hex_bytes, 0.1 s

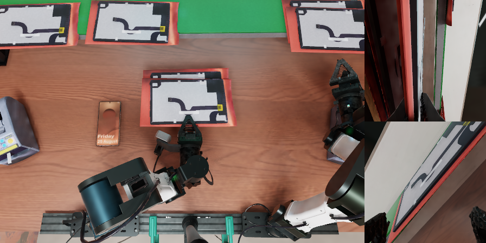R 468 689 398, 3 2 100, 63 77 -4, 75. L 24 764 272, 0 8 100, 4 -100 8, 7. Camera 910, 0 94 33, 100 0 0

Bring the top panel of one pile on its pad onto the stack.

8008008008008008003828008008008027F1801FFD
